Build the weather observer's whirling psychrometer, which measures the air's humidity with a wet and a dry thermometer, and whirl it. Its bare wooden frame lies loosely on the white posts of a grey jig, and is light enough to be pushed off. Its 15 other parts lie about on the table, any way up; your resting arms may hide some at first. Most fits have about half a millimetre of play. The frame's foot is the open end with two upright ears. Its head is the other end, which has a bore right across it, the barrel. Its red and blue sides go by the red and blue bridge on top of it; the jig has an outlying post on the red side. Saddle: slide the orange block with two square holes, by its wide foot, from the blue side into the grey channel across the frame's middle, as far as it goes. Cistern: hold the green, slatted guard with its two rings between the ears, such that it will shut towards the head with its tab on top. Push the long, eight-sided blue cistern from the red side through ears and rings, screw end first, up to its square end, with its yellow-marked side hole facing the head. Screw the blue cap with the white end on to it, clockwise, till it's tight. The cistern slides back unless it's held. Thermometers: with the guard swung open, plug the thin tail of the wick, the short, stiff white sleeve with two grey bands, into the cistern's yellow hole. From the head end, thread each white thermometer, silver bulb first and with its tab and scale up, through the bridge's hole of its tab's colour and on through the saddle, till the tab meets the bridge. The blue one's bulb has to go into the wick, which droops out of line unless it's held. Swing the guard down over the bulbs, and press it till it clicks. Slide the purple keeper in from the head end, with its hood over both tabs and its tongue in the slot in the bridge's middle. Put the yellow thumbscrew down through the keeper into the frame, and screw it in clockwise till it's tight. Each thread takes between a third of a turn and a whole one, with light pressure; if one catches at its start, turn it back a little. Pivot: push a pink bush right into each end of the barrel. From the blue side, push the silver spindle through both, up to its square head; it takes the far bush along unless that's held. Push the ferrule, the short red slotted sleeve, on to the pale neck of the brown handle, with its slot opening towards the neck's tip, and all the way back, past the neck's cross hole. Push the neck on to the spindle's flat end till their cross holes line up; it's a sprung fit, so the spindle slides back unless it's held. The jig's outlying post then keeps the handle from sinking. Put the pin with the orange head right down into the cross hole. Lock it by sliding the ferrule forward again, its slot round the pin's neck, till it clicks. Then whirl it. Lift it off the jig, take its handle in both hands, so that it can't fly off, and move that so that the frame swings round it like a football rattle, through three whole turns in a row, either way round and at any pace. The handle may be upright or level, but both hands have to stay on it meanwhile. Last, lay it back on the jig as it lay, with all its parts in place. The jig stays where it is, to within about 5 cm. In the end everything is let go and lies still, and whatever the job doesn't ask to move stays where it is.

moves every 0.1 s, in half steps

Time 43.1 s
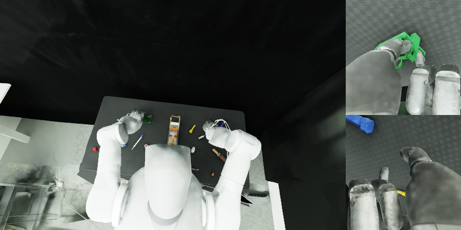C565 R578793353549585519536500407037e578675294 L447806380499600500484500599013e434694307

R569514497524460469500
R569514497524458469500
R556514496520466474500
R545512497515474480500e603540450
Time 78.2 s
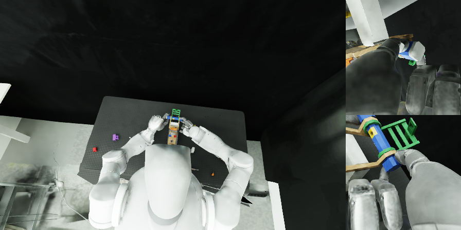C565 R520784371428505570501400509022e590717280 L497784374560551562498424564022e428733283

L501504498
L498504499
hold
hold
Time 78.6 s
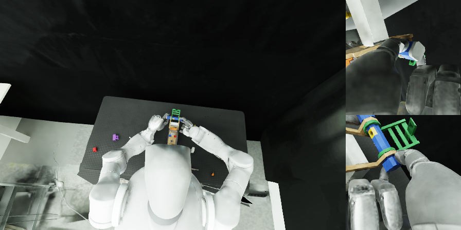C565 R520784371428505570501400509022e590717280 L497784374560551562499423564022e428733283

hold
L500502500500500500514
L500500500500500500506
L498502499500500500525
L494502500500500500518
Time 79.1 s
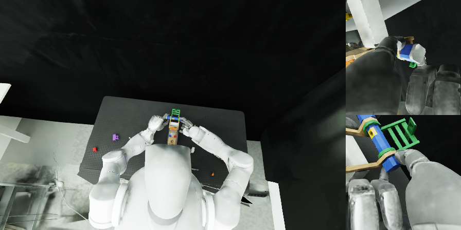C565 R520784371428505570502400509022e590717280 L496785374559552562499424565037e428733282

L494500500501500498510
L495498502
hold
L499496502
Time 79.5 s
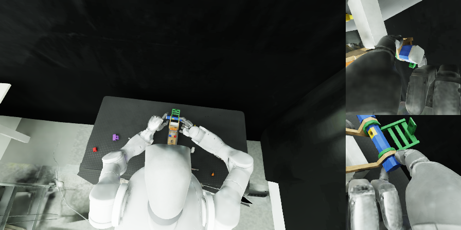C565 R520784371428505570502400509022e590717280 L496785374560551562499424565041e428734281

hold
hold
hold
hold
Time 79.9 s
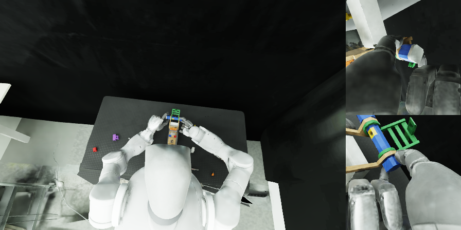C565 R520784371428505570502400509022e590717280 L496785374560551562499424565042e428734281

L503498499486500503500
L503498499472500505500
L495498502457498508500
L495496502446498510500
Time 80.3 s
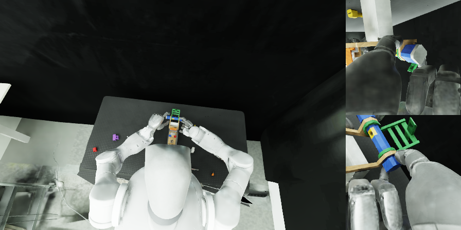C565 R520784371428505570502400509022e590717280 L497785374557568546502443582042e421730282

L494496504436498512500
L497496503429498513500
L497492503427498513500
L497492503427498513500
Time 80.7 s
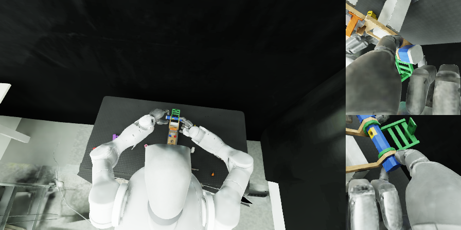C565 R520784371428505570502400509022e590717280 L496785374550586510504487599042e417723287

L501492503427500513500
L503492503427500513500e573450563
L506492502433500511500e598446561
L507488503437500510500
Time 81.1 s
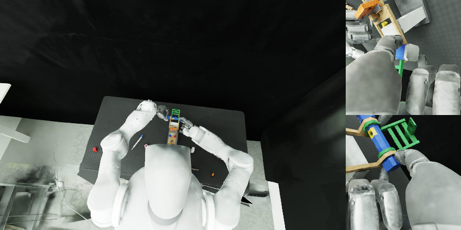C565 R520784371428505570502400509022e590717280 L494785374541581459501545589042e433713300

L511492500465500505500
L513490499488500502500e542486509
L503498497
hold
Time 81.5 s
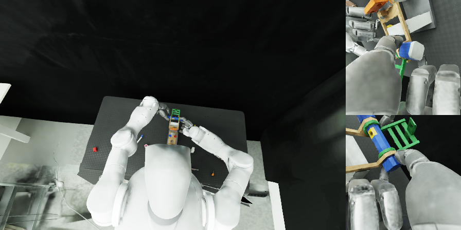C565 R520784371428505570502400509022e590717280 L496784374540577451500554584042e444710303

hold
hold
hold
L501500503501500498485
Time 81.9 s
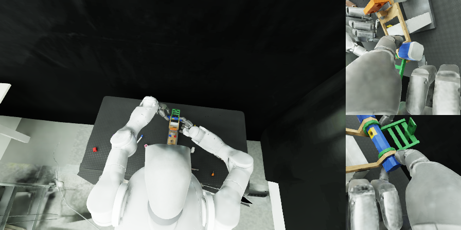C565 R520784371428505570502400509022e590717280 L496784374540577451500554584039e444710303

L503498503501500498485
L506498502501500498490
hold
L502500501500500500475
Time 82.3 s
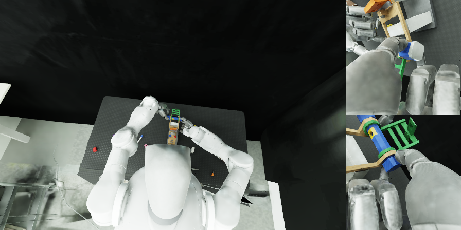C565 R520784371428505570502400509022e590717280 L496784374541577451500554584025e445709303

L502500501502500501476
L502500501502500501479
L499500502501500498479
L500500500500500500479
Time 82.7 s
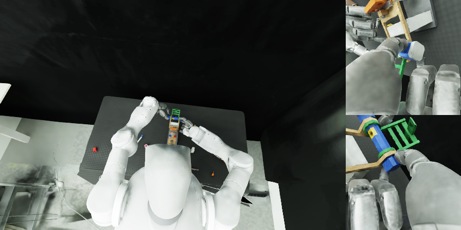C565 R520784371428505570502400509022e590717280 L497784374541577451500553585024e445710303

hold
hold
hold
hold
L500500500514500497490
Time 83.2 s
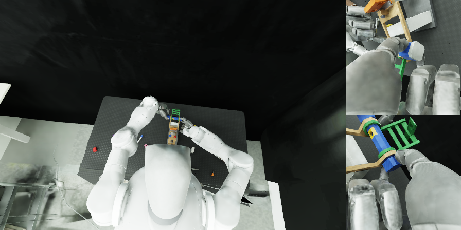C565 R520784371428505570502400509022e590717280 L497784374540578451500553585024e445710303

L502500501530500495490
L498500499544500493490
L498500499553502492490
L496502498558502492490
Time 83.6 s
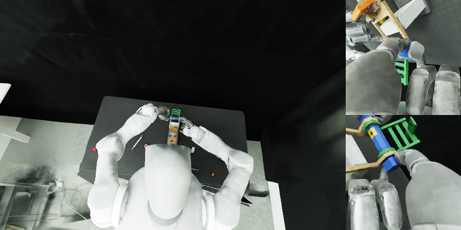C565 R520784371428505570502400508022e590717280 L497784375544588482503518598024e424717295

L501502498558502492490
L501500498558502492490
L501500498560502491490
L501500498560502491490e486514481
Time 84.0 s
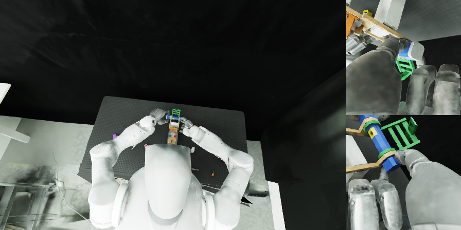C565 R520784371428505570502400509022e590717280 L497784375549584521504473596024e417722288

L502502496558502492490e499514487
L501500498558502492490
L503500497558502492490
L505500498558502492490
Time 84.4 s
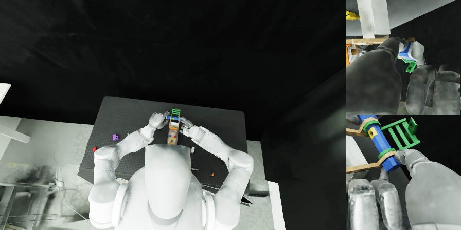C565 R520784371428505570502400509022e590717280 L497784375554564554503434575024e420727285

L505502498556502491490
L505502498531502494490
L505502498505500498490
L503500499
